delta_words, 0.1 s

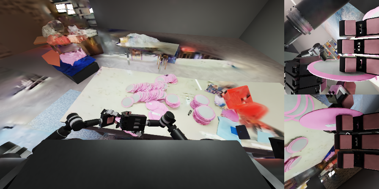R -140 633 249, -78 51 -36, -61 -51 61, 2, tips -19 94 159, -32 92 123, -38 112 101, -34 133 78. L -181 685 300, 74 -26 62, -50 -83 24, 4, tips -17 -100 155, -31 -101 124, -40 -120 101, -37 -137 74. Base. Camera 932, 0 76 65, 100 0 0

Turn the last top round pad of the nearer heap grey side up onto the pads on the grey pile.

R tipaway 0 close 1t500500500i500500500m500500500r500500500 L left 1 down 2 near 2 tipright 1 close 2t500500500m500502499r500502499 B500500502
